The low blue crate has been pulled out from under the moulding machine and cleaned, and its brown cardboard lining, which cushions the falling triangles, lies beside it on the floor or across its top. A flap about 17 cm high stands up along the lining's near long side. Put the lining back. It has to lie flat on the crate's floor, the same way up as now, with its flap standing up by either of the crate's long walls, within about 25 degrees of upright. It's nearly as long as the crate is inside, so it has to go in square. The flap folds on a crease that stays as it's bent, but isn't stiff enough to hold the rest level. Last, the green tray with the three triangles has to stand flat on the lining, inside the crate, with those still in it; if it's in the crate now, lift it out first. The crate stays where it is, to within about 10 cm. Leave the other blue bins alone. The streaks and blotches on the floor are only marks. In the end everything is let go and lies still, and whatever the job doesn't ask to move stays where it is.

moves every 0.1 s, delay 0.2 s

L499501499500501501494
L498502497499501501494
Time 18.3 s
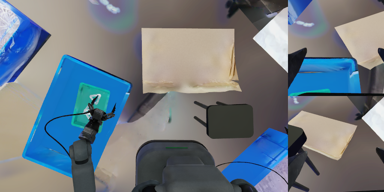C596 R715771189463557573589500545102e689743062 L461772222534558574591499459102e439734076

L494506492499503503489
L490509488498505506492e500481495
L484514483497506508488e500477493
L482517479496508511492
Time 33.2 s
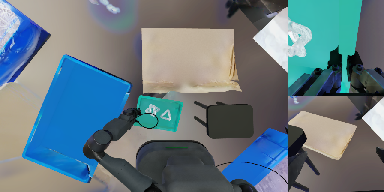C596 R715771189463557573589500545102e689743062 L502892189527596509405524519006e451733169

L497507500
L497507499
L499507498e515502514
L500508499e518502517
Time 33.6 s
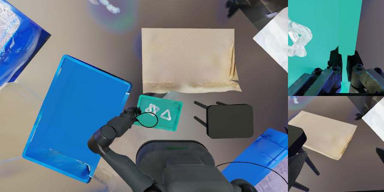C596 R715771189463557573589500545102e689743062 L502895189526596509405524522006e457735175

L499508500
L496505500
L497504499
L499504499e512501510
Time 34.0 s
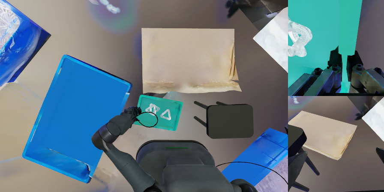C596 R715771189463557573589500545102e689743062 L502897189526596509405524522006e461736179

L499503499e512500510
hold
L497500500
hold
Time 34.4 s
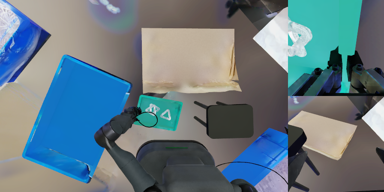C596 R715771189463557573589500545102e689743062 L502898189526596508405524522006e463737180

hold
hold
hold
hold
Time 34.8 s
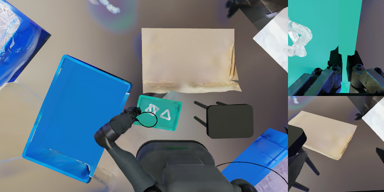C596 R715771189463557573589500545102e689743062 L501898189526596508405524522006e463737181

hold
L500500500500500500525
L500500500500500500525
L500501500500500500520
L499501500500500501506
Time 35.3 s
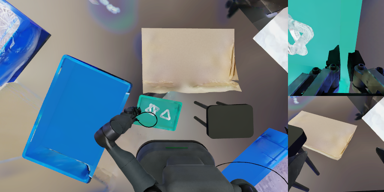C596 R715771189463557573589500545102e689743062 L502898189526596508405524522024e463736181

hold
hold
hold
hold
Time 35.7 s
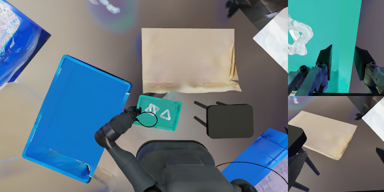C596 R715771189463557573589500545102e689743062 L502898189526596509405524522030e463736181

L499498499
L499496499
L497488499
L494482498e499481503
L496474499499498499509e498474503
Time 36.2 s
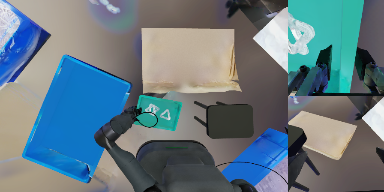C596 R715771189463557573589500545102e689743062 L502896189526596509405524522030e463734181

L500469500498497499509
L507465504496493498513
L513463507494489497509
L522463513493486496512
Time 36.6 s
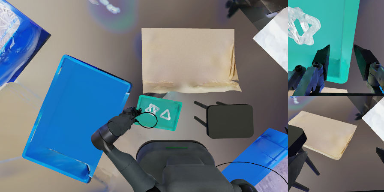C596 R715771189463557573589500545102e689743062 L502885189527596507405525516040e461724180

L529463517493484495509
L532463518492484495512
L531464517492484495509
L532464519492483495510
